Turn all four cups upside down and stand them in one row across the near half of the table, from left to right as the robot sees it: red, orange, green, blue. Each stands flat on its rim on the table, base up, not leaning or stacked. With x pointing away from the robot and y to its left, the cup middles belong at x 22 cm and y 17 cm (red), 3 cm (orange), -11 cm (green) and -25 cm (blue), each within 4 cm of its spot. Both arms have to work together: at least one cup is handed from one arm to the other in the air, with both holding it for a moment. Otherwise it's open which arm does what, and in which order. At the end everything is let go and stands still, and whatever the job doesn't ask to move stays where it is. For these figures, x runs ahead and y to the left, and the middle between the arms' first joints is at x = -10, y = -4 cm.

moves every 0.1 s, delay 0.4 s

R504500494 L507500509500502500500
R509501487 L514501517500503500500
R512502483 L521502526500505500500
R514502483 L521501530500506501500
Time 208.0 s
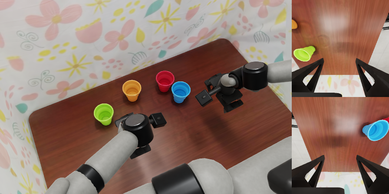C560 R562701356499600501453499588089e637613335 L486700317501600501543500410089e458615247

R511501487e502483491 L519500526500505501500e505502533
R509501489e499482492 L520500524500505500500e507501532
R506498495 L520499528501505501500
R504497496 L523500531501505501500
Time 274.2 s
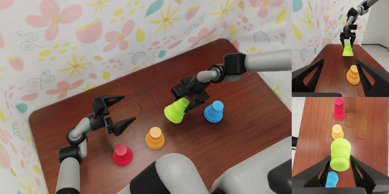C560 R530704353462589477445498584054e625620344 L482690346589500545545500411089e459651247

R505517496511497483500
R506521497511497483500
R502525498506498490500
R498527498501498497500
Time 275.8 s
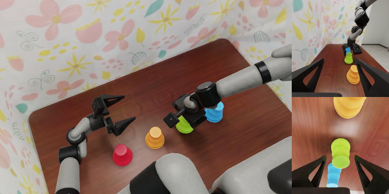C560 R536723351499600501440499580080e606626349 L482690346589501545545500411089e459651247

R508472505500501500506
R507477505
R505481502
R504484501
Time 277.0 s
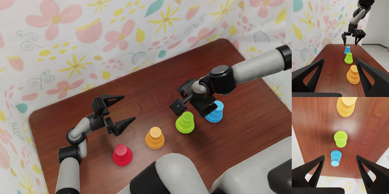C560 R540702352500600502440498580089e614611346 L482690346589501545545500411089e459651247

R500496499
R500498498
R499498498
R499498498
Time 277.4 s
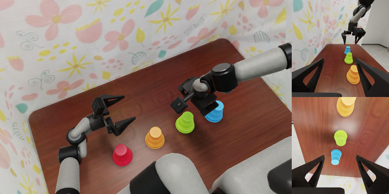C560 R540700353500600502440498580089e614610345 L482690346589501545545500411089e459651247

hold
hold
hold
hold
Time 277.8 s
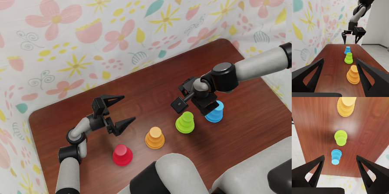C560 R540699352500600501440499580089e615610345 L482690346589501545545500411089e459651247

hold
hold
hold
hold
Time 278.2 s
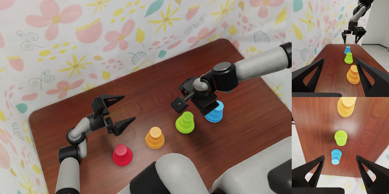C560 R540699352500600501440499580089e615610345 L482690346589500545545500411089e459651247

hold
hold
hold
hold
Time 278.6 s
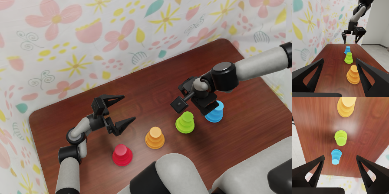C560 R540699352500600501440499580089e615610345 L482690346589500545545500411089e459651247

hold
hold
hold
hold
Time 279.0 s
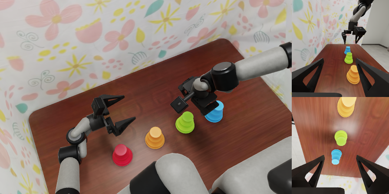C560 R540699352500600501440499580089e615610345 L482690346589500545545500411089e459651247

done
